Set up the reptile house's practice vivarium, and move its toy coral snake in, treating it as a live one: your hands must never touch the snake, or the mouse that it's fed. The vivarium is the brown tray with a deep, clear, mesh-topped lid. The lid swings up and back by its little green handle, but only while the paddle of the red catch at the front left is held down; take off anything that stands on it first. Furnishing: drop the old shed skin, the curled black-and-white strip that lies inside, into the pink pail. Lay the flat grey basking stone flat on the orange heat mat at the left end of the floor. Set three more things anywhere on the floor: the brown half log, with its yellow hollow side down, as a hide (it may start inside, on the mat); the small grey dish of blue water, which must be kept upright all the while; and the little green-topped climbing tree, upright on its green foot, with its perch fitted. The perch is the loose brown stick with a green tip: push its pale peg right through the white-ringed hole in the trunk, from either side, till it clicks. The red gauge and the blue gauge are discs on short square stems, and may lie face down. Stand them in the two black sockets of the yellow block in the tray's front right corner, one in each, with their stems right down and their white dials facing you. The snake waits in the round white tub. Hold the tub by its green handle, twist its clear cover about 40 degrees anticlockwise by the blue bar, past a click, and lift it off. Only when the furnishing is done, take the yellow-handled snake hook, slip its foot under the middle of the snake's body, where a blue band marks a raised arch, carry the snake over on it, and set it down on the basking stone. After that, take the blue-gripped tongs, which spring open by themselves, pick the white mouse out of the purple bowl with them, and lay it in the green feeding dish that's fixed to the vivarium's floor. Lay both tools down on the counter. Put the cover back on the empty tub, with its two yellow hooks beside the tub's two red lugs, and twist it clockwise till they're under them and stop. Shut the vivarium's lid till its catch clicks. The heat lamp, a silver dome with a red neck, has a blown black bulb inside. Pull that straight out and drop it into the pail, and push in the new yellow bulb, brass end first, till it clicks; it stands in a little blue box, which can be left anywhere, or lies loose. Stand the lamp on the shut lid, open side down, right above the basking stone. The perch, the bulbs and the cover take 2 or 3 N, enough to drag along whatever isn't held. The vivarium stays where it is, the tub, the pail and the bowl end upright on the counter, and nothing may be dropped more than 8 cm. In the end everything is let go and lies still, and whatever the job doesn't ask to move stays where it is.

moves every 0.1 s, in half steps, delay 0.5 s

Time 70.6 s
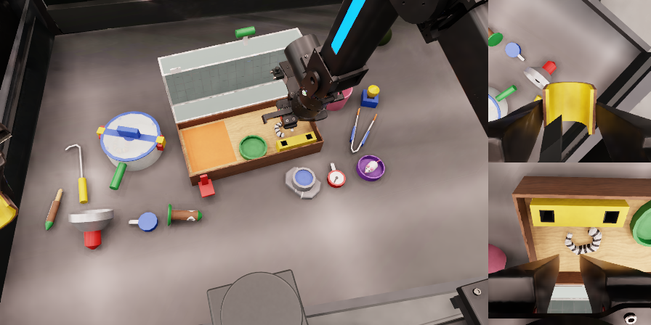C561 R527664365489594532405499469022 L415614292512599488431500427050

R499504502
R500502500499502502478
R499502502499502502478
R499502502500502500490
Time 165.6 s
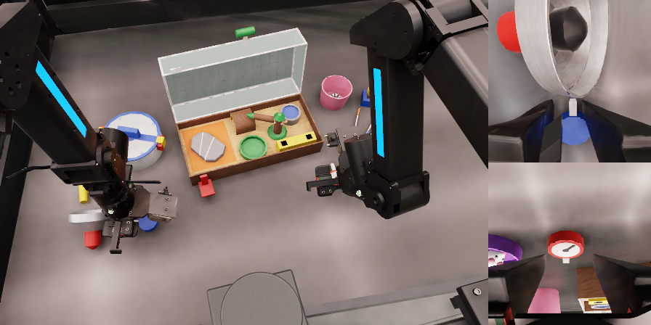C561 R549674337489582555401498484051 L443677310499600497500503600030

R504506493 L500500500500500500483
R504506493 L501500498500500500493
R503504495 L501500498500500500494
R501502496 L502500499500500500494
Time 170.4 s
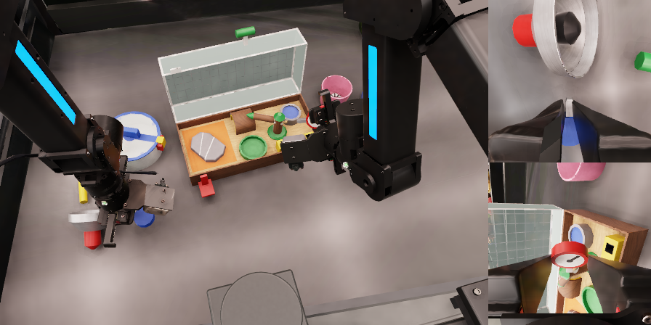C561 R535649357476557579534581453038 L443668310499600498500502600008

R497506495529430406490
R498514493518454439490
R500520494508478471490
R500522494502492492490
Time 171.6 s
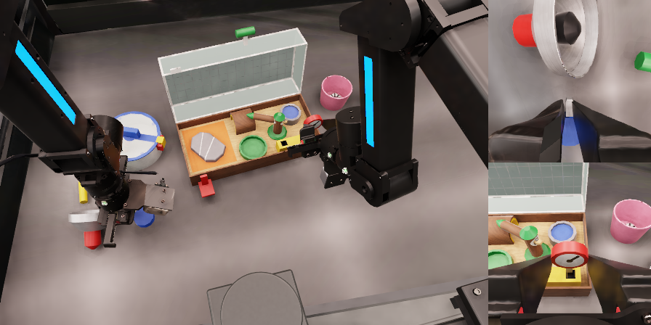C561 R535653356475556579596502529038 L443668310499600498500502600008

R500506494
R499506496
R499504496
hold
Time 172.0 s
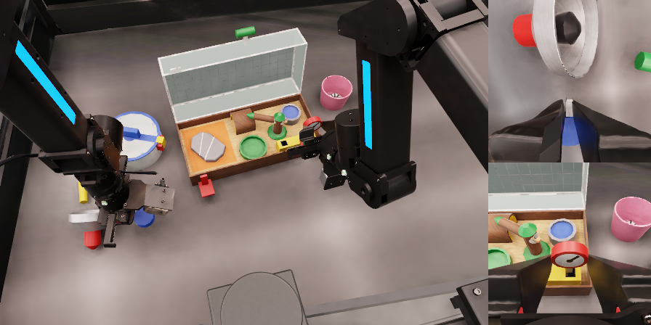C561 R535655356475556579596502529038 L443668310499600498500502600008

hold
hold
hold
R500502500
R500502500498500499490
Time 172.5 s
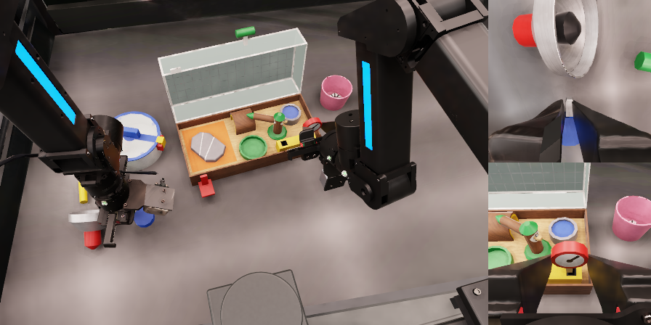C561 R535655356474556579596502530038 L443668310499600498500502600008

R500506500
R499508502
R499508502
R502512499
R502512499
R501512498
R501514498
R499518498
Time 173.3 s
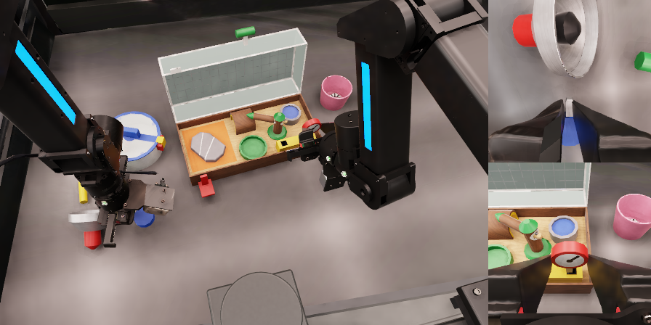C561 R535656356474557578595502530038 L443668310499600498500502600008

R499520498
R497520497
R497514497
R499506498
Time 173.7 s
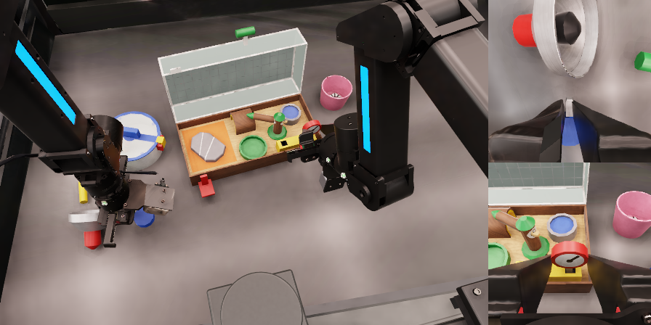C561 R535657356475556579596502529038 L443668310499600498500502600008

R497504497
R497504497
R497502497
R497502497
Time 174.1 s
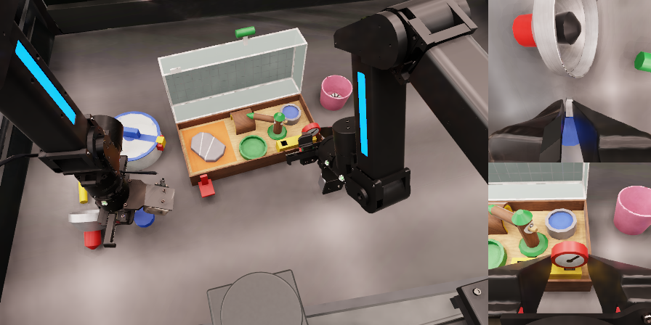C561 R535660356475556579596502529038 L443668310499600498500502600008

R497502497
R499502498
hold
R499502498
R499502498
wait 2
L524486511506506487493
L550470522513510475493
L544476520512510478493
R499500498500500500514 L546476523513512476493
R499502498500500500511 L554472523514514473493
R498500499500500500509 L544476520513510476493
R508484502 L548474521513510475493
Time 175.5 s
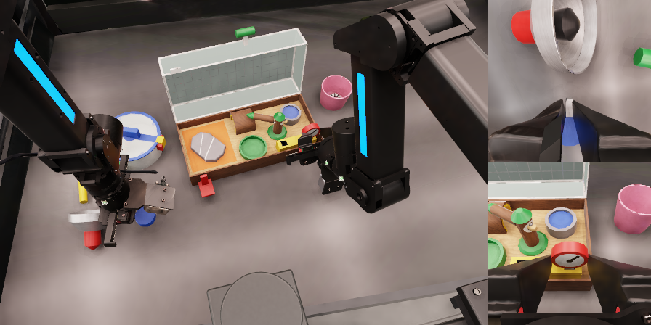C561 R535661356475557578596502529038 L445667311503600500501500600008

R512474495 L554470521514512471493
R508476500 L545474518512510478493
R507464498506504500500 L548472521514512477493
R512452487 L555468525516514471493
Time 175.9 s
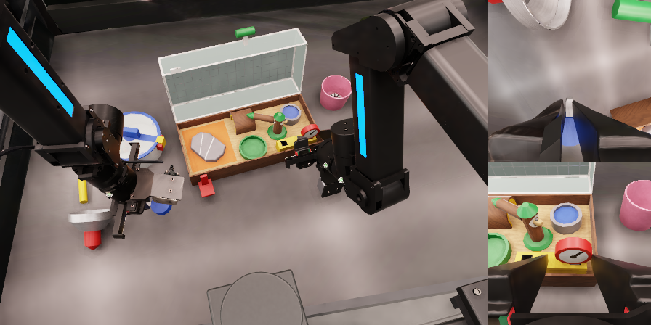C561 R534662355473558577595503531047 L454662316518598507507492599008

R508460494506504500500 L544476520513510476493
R505478505496524530507 L546472523513510475493
R504488509484546558507 L555466527516512471493
R504490509487538548500 L546472523514510477493
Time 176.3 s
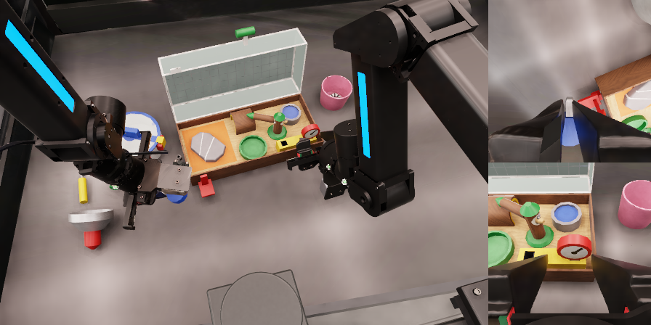C561 R535660353473559576595503531047 L462658319532594512510484598008

R504490509486544552500 L547468525515512475493
R504492507480552565500 L552464529516512471493
R504494507487540550500 L544470522513510476493
R504494507486542554500 L547472519513510475493
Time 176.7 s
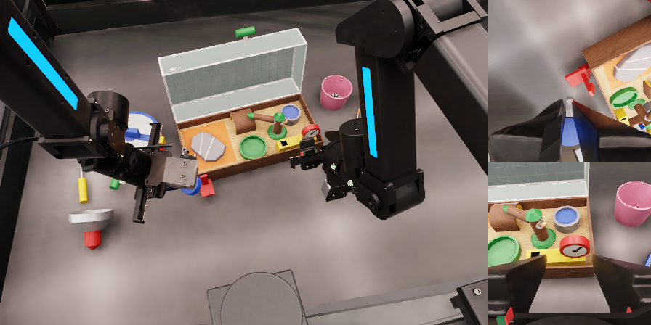C561 R536655350473559576596513524052 L471653322547587516513475596008

R506492510480552565500 L554468523516512471493
R506492510487542550500 L545474518513510476493
R506494508486544554500 L546472521513510475493
R504492507480552565500 L554470523514512471493
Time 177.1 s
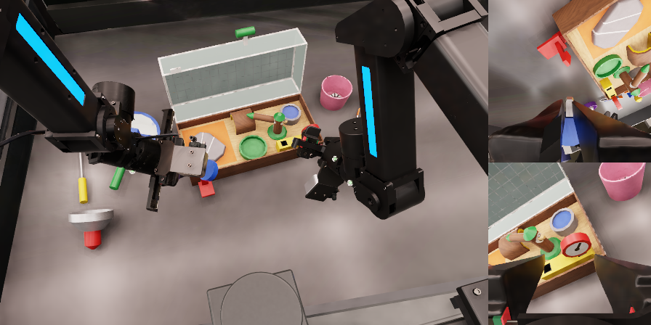C561 R535655350473559576589545496054 L479647327561577520515464592008

R504492509487540550500 L543474518511510476493
R504492509486544554500 L545472518511510474493
R504492509482552566500 L552468522514512471493
R502492509487540550500 L541474515513510476493
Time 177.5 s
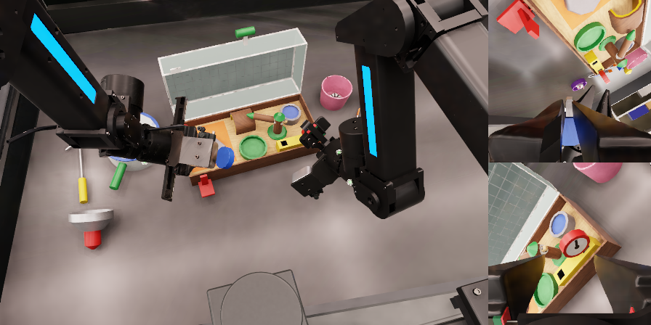C561 R536655350474559576569567473054 L487642330572566521515455588008

R486472490489516534500 L521486506506504487493
R472450474489498526500
R467450475491494525500
R466450474491492525500
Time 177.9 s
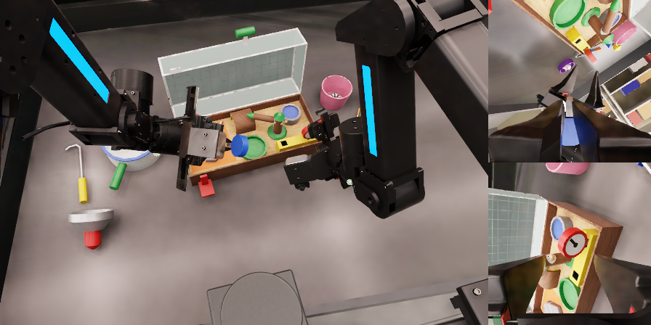C561 R536655350474559577530580448054 L496637335583552521512446583008

R463446467489490526500
R464448474491492525500
R464448472489492524500
R463446467487490525500
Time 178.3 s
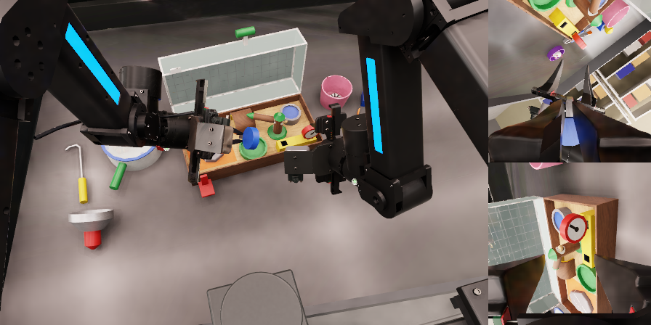C561 R533650346468561573508578438054 L500634337587545520511442581008

R466450472489490524500
R467452470489490524500
R464446465487490524500
R466450472490492522500
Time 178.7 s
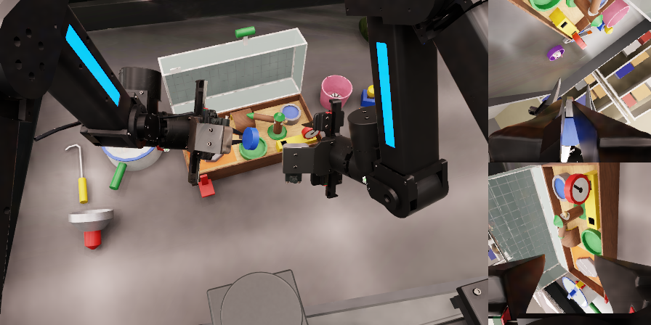C561 R528643341456561566502574433054 L500635336587544521510442581008

R467456475490492522500
R471460476490494520500
R470460480490492520500
R475466485493494517500
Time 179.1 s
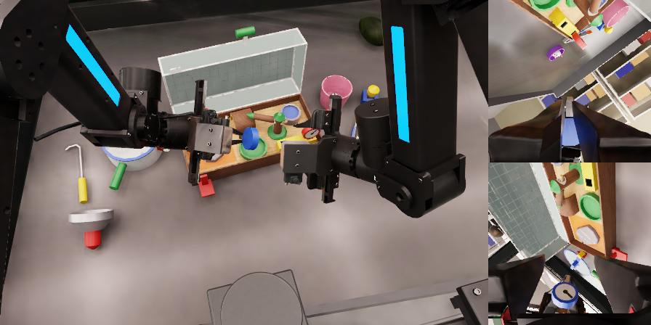C561 R521633333442559556497568426054 L500635336587544521510442581008

R478482498495498509500
R478494506
R480500513
R486502515501504502500
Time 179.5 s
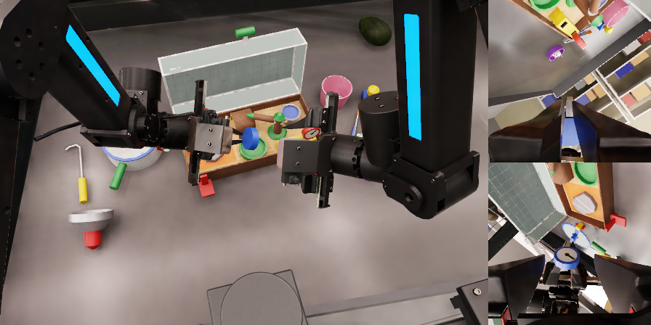C561 R515626327432555548494561421054 L500635336587544521510442581008

R488502515
R488502513
R488502513501504502500
R493500511
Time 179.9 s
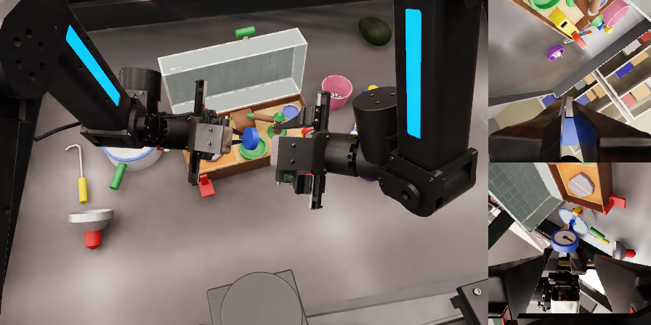C561 R511623325428553544494558419054 L500635336587544521510442581008

R497498510
R499496510
R499496510
R500496508
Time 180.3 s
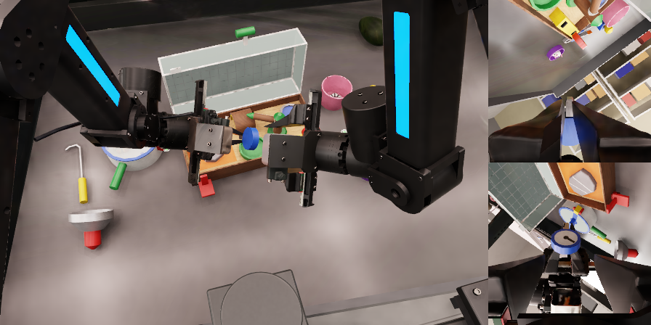C561 R508624326427553544494558419054 L500635336587544521510442581008

R500496508
R500496506
R501496504
hold
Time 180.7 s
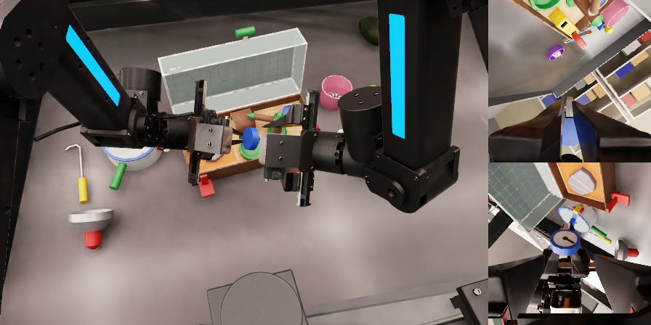C561 R507625326427553543493558419054 L500635336587544521510442581008

hold
hold
R490510508
R482518514500504500500
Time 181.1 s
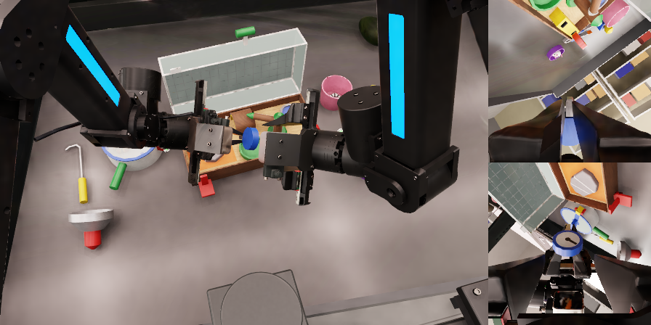C561 R507625327427552545492558419054 L500635336587544521510442581008

R480520513
R485518508
R488514507
R488512505
R493508502
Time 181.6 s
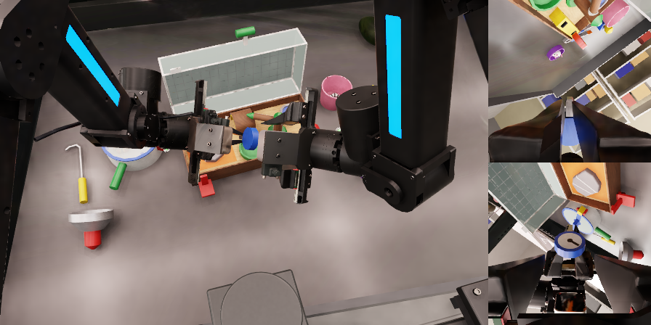C561 R506625329428552546491559420054 L500635336587544521510442581008

R495510503
R493510504
R488512505
R491510502
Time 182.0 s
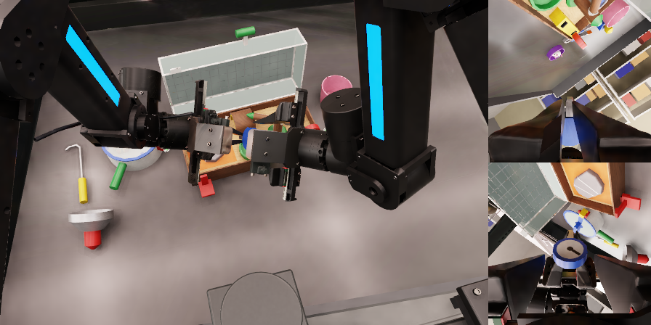C561 R503628331428551547490559420054 L500635336587544521510442581008

R496508499
R499504498
R499502498498500499460
R501502498498500499460
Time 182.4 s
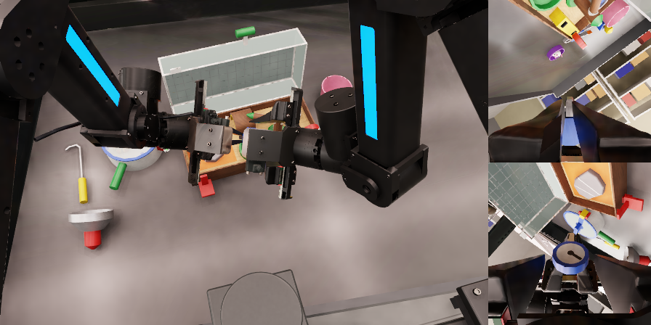C561 R502629332428551547490559420054 L500635336587544521510442581008

R501502498499500498460
R501502498498500499463
R501502498498500499463
R500502500498500499463
